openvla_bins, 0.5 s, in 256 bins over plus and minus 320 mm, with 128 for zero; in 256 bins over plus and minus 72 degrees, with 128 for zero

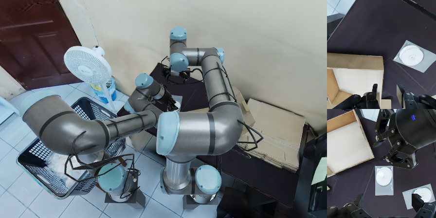R 71 -156 1056, 2 54 84, -98 -15 12, 88. L 67 -21 1080, 53 35 78, -25 -81 53, 39. Camera 1064, -2 -54 -84

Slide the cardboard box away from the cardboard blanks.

128 128 128 128 128 128 255 131 130 132 128 127 128 114
